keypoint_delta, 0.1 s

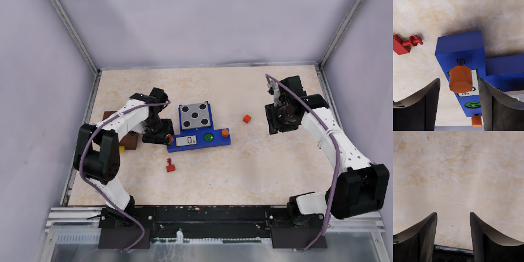R 261 797 449, -7 92 39, 98 0 19, 40. L -147 885 465, 5 100 0, 8 -1 100, 49. Camera 967, -4 87 49, 100 4 0

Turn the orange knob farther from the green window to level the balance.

R500500500505500501496500499 L501501500500501495501501504
